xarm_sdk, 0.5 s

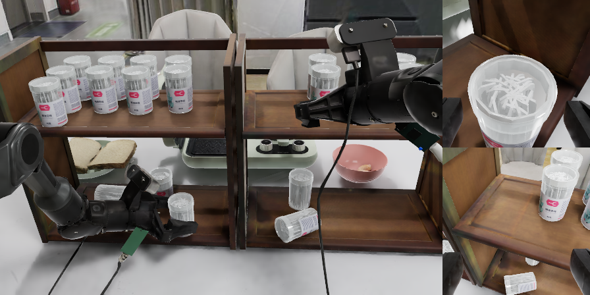R 303 -144 356, 84 31 -44, 35 -94 1, 83. L 403 122 63, 54 -74 -41, -80 -59 2, 76. Camera -249 -31 604, 86 8 -50, 7 -100 -3
right.set_servo_cartesian([303.3, -144.3, 355.7, 178.9, -63.9, 21.3])
right.set_gripper_position(841)
left.set_servo_cartesian([403.5, 121.5, 63.2, 177.8, -65.6, -51.6])
left.set_gripper_position(765)

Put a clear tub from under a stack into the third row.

right.set_servo_cartesian([303.1, -144.2, 355.6, 178.9, -63.9, 21.3])
right.set_gripper_position(849)
left.set_servo_cartesian([407.7, 119.8, 62.2, 179.2, -64.9, -52.8])
left.set_gripper_position(691)
